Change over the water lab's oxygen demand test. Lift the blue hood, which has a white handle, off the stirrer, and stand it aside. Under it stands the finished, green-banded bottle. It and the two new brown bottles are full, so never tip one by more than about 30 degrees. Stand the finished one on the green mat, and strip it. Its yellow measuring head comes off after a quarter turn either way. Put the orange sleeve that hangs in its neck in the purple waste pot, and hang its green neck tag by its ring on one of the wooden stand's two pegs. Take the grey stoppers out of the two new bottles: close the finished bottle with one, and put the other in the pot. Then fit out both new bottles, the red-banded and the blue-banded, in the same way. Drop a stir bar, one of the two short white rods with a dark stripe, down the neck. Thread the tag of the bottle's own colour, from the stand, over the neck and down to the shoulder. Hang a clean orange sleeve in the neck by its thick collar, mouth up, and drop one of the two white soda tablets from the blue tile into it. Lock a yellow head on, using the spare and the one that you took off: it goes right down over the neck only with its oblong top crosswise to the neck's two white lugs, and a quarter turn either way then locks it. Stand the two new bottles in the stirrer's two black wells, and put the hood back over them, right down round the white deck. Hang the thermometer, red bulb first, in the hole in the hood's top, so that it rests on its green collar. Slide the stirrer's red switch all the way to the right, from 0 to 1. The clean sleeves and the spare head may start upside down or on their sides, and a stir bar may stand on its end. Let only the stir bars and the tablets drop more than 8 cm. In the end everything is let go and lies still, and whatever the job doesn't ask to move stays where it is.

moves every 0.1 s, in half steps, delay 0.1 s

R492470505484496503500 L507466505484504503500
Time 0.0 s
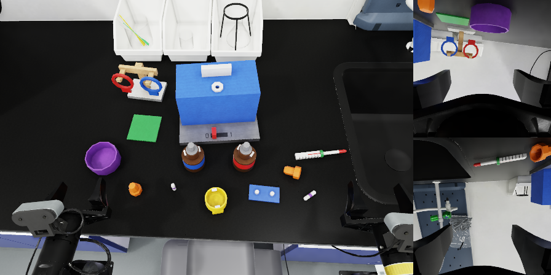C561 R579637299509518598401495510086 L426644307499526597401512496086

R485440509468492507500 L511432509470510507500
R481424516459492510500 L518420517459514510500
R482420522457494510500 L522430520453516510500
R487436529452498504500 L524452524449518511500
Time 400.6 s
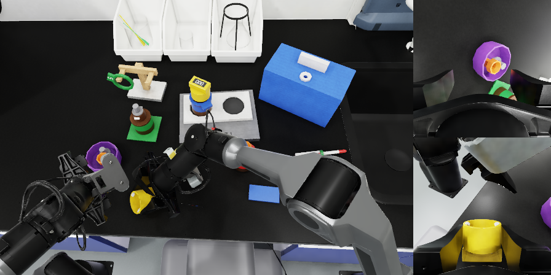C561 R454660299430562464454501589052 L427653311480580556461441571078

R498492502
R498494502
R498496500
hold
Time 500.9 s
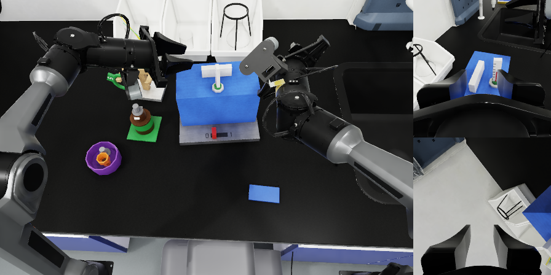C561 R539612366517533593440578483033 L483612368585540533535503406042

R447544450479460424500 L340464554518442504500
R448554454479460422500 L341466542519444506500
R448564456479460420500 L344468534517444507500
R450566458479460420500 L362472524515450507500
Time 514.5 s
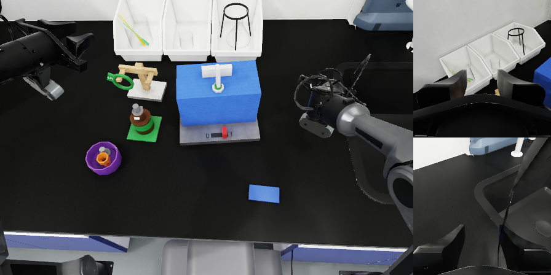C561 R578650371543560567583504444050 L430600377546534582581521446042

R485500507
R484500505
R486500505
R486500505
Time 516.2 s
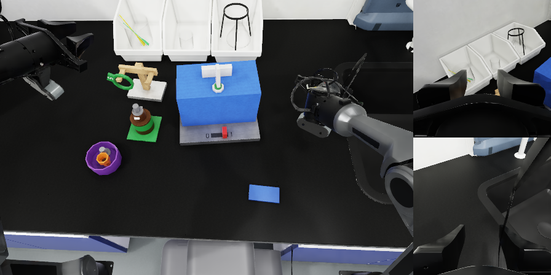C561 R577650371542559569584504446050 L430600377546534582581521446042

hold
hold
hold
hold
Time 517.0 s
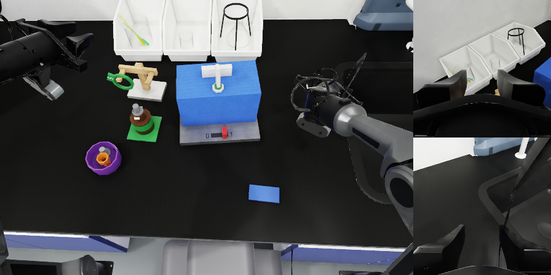C561 R576650372542559569584504446050 L430600377546534582581521446042

done
